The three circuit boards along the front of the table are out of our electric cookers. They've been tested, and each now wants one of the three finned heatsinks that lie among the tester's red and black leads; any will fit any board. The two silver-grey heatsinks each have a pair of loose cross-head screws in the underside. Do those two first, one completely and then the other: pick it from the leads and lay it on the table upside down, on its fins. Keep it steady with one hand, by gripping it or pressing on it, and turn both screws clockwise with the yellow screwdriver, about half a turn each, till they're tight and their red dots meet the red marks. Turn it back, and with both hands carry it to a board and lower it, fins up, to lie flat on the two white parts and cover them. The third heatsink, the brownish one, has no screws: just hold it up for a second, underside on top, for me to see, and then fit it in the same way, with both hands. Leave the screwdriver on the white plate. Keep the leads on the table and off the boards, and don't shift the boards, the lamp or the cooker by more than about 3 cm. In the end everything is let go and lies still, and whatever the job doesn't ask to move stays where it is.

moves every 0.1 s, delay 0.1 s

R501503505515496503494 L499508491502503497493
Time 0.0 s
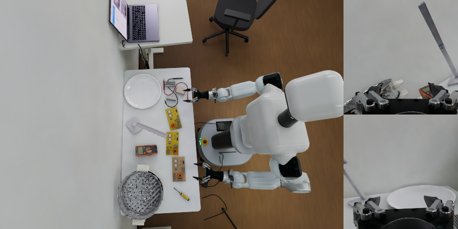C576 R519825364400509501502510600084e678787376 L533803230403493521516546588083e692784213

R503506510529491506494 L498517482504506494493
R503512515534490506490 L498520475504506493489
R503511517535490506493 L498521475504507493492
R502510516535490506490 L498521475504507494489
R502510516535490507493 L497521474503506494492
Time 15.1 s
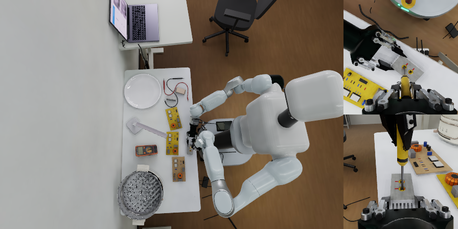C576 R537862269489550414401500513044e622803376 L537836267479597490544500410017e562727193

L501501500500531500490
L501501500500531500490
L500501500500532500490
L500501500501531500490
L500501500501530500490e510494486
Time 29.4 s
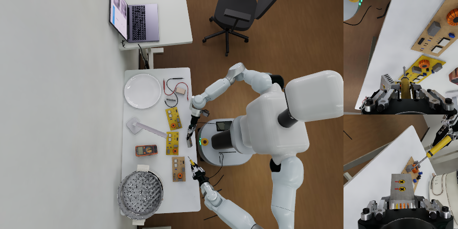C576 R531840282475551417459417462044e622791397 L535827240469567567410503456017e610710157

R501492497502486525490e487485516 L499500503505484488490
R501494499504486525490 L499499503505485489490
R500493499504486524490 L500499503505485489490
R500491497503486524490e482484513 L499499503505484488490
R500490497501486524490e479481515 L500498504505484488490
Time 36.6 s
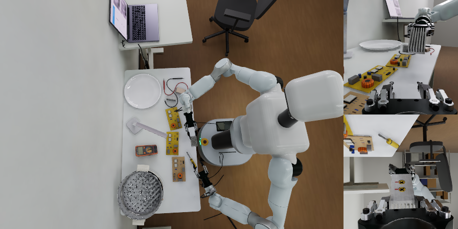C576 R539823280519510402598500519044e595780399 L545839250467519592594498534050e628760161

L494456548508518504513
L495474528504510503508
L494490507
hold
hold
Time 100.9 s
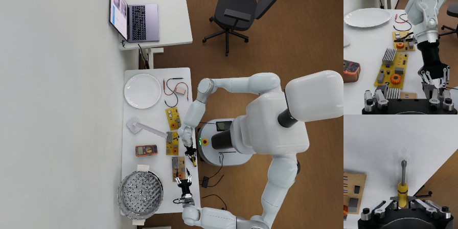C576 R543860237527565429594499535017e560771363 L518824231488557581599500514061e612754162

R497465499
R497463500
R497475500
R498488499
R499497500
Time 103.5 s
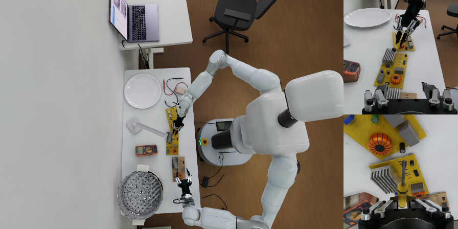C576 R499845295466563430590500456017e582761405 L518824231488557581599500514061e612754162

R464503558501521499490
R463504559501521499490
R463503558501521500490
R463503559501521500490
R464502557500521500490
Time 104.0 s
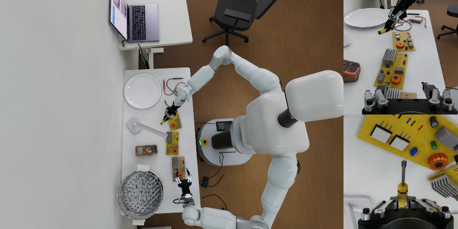C576 R481845320445564446570500429017e588760410 L518824231488557581599500514061e612754162

R463503558500521500490e507508500
R464503557501520500490e504509497
R464503555500521499490
R464503552500521499490
R462502552500520500490
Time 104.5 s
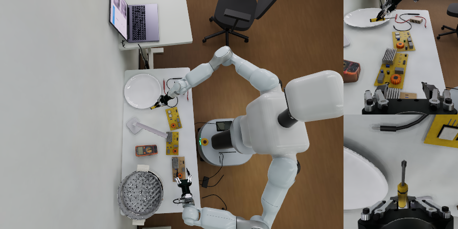C576 R459846353428564474534500406017e588763409 L518824231488557581599500514061e612754162

R462501551500520500490
R461499552500521500490
R461499550499520501490
R462500549499520501490
R469508538500516500490
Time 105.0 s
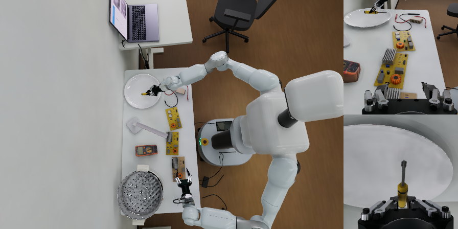C576 R443846379423564499501500400017e582767402 L518824231488557581599500514061e612754162

R476514525500511500490
R487524510500506500490
R494531501
R499528497
R501521497
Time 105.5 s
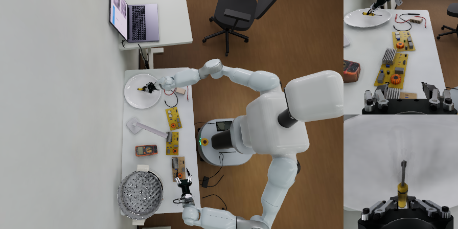C576 R434857389424564510487499401017e574770390 L518824231488557581599500514061e612754162

R501510498
R501505499
R501502500500500500520
R501502500500500500520
R501502500501500500516
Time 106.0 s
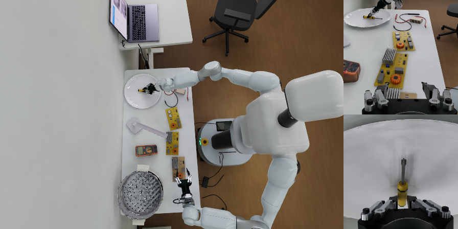C576 R434859389424564509487499401032e573771388 L518824231488557581599500514061e612754162

R501502500501500500505
hold
hold
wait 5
R506484499
R512468499
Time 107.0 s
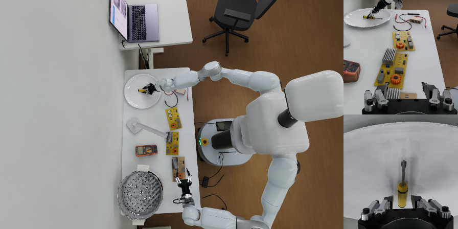C576 R436858388424564511487501401036e576771391 L518824231488557581599500514061e612754162

R519462501495502502500
R526467506492504502500
R540479508485509502509
R549485508478514503509
R560494508474517504514
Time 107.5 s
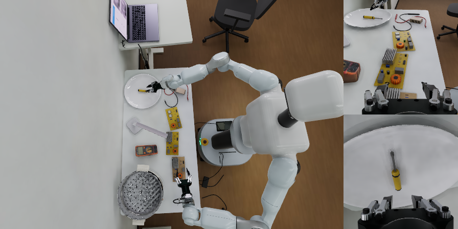C576 R450843386422562506475476406043e592769406 L518824231488557581599500514061e612754162

R564498508472518504510
R564502507472518503514
R559501507472518503509
R552501503472518503507
R547502503472519504500
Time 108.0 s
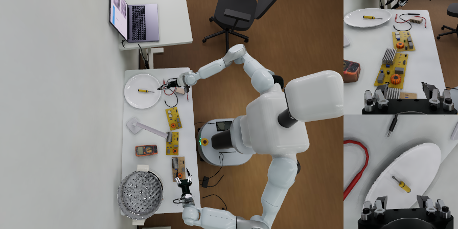C576 R475841388417556502454434441059e616768417 L518824231488557581599500514061e612754162

R539502500472519504500
R534505499472519503500
R528502497472520504500e538520486
R526503495471521505500e540527479
R526504494470521505500
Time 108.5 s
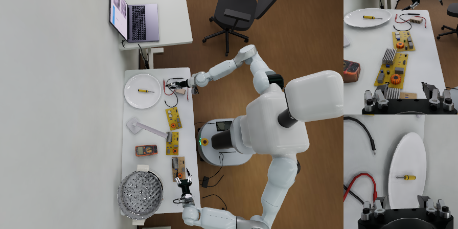C576 R492840389413549506452413508061e638773414 L518824231488557581599500514061e612754162

R526504495470521505500
R527503495470521505500
R529505495470521505500
R531506496470522505500e545529447
R533507495470522505500e544526441
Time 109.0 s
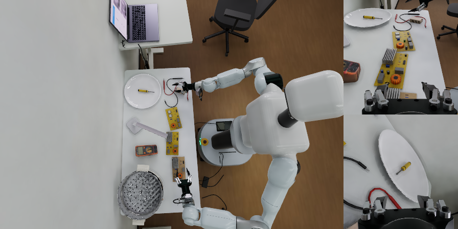C576 R504841387412546513471426561061e655785399 L518824231488557581599500514061e612754162

R536509495469522506500
R539511496469522506500
R541513497470522505500
R541513496470522505500
R540512497470522505500e530494458
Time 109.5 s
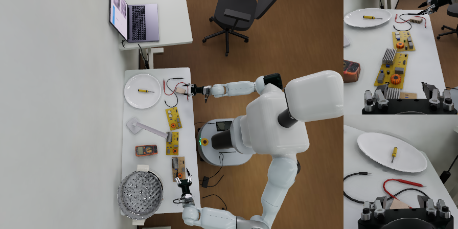C576 R523846384415547522511474596061e675792370 L518824231488557581599500514061e612754162

R541512498470523504500e528489467
R525507499484512502500
R508501500496504501500
R500498502
R499497502
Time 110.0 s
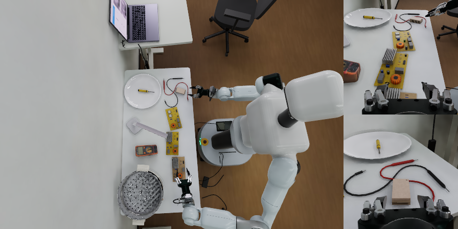C576 R534850382418551526531500595061e683790358 L518824231488557581599500514061e612754162

R499497502
R499497502
R499498501
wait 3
R490510503
R481520505
R479524505e476511525
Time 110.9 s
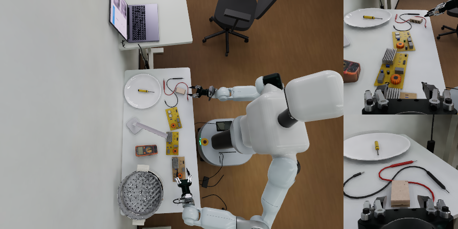C576 R530853384418550527532501595061e680792360 L518824231488557581599500514061e612754162

R480521503e477507530
R485516503
R489513503
R492511502e488502516
R493511501e489500519
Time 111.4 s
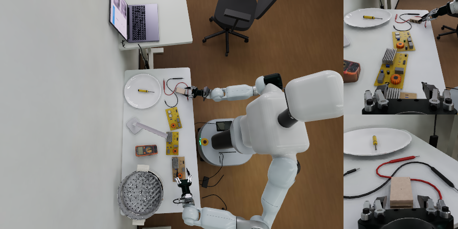C576 R524860386418550527532502595061e672795367 L518824231488557581599500514061e612754162

R496506501
R499503500
R500502500500500499470
R500502500500500499470
R500502499500500500480
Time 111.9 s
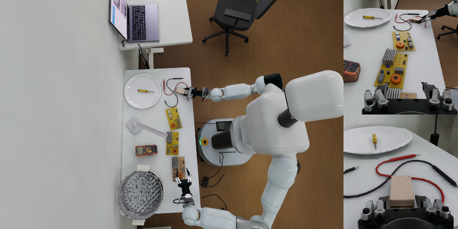C576 R522862386418550527532501595047e670795370 L518824231488557581599500514061e612754162

R500501499500500500489
R501501500500500500489
R501501500500500499489
hold
hold
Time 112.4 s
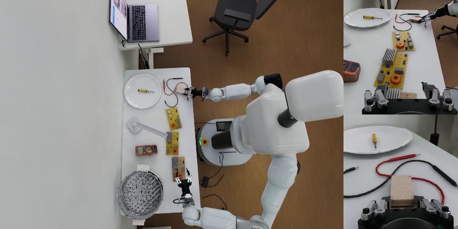C576 R522862386418550527532501595043e670795370 L518824231488557581599500514061e612754162

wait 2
R500495500
R500489500
R500479500
R499471502e505492514
R498465502e505491517
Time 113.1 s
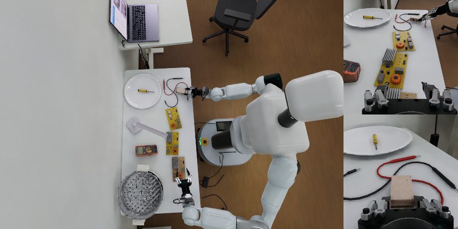C576 R523857386419552527532501595043e671794371 L518824231488557581599500514061e612754162

R498464500
R497475500
R498489501
R500497502
R499497502
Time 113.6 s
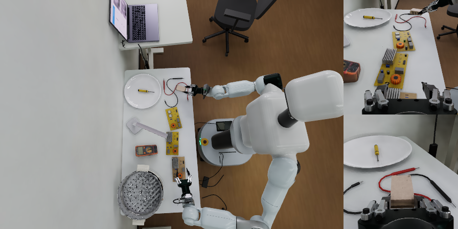C576 R523848385418551527531501595043e673792375 L518824231488557581599500514061e612754162

R499497501
R499497501
R499497501
R499497501
hold
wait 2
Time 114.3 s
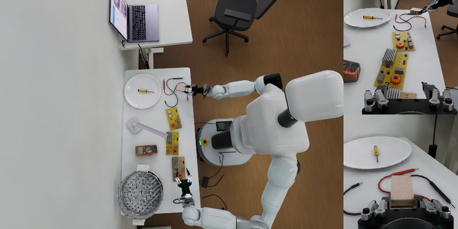C576 R523847386418551527532501595043e674789378 L518824231488557581599500514061e612754162

hold
R499481486500488502490
R499461473500477503490
R500451472502474503490
R501453471502473502490
R502454470501473502490
R501454472502473503490
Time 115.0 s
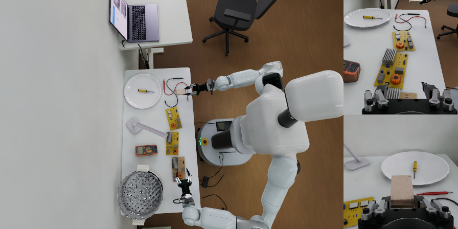C576 R522827371412546491491503600043e676777394 L518824231488557581599500514061e612754162

R501454471502473503490
R500454471502474503490
R499454471501474503490
R499453471501473503490
R497473487502485502490
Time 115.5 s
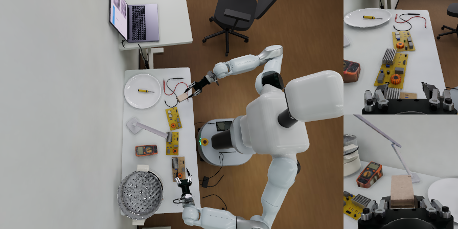C576 R524800352427541445441502581043e668762412 L518824231488557581599500514061e612754162

R495492500502497501490
R499502501
R500502501
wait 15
R492509482513496509490
R483517463527493517490
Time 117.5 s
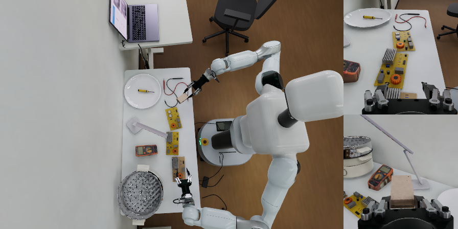C576 R521800352427541446439495579043e662759417 L518824231488557581599500514061e612754162

R485515449530489519490
R486509449530487520490
R489508455530487520490
R491504459529486521490
R493502463528485522490
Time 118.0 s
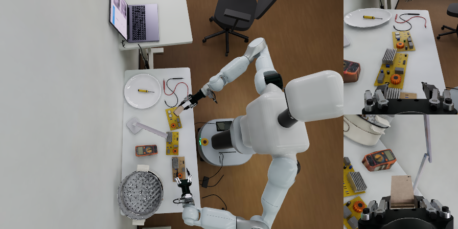C576 R514810331421543456440432542043e642761421 L518824231488557581599500514061e612754162

R494503466527486522490
R495505469527487521490
R496506468527486520490
R496506468527486520490
R496506469526487521490 Le497495499
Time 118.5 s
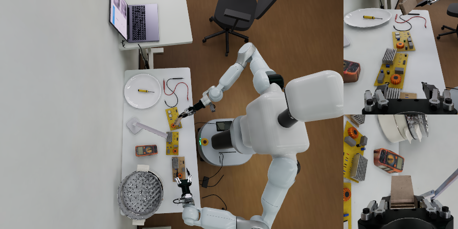C576 R512814316417535456469406484043e630768419 L518824231488557581599500514061e611754162

R500505472523485522490 Le497494499
R504506475520483523490 L500501498
R509508482517481524490
R513510486515479524490
R516512493514478524490 L507502515505501501500
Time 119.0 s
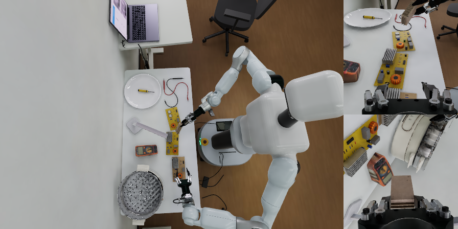C576 R516816303423516438522416451043e623770417 L518824231488557581599500514061e611754162

R517511496512476525490 L515503531510502501500
R518511498510475525490 L522507539512503500500
R517512500510475525490 L521506539513502500500
R517511498510475525490 L520506538512502500500
R515508496509476525490 L520506538512502501500
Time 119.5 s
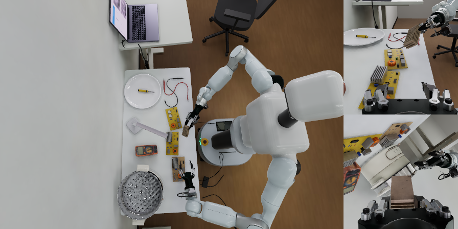C576 R526819299453502412573445460043e618770416 L525826246490541591599500511061e613759163

R515506495509475526490 L520505539512502501500
R515506494509475526490 L521506538512502500500
R514505494508475526490 L520505538513503501500
R515505493508474526490 L520507538512503501500
R505502495505486515490 L520507536512502500500
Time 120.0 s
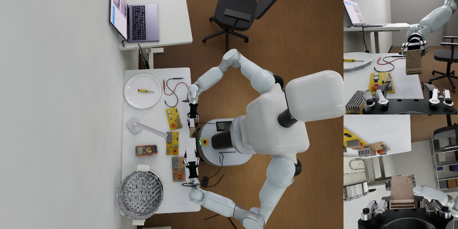C576 R540824296503508400600496503043e607773411 L536828267493517598600501507061e615770169

R496497496501497504490e499506494 L520506536512501500500e508530521
Re505506497 L513506521506501499500e507521515
L503502506
R502501500 L496499498
hold
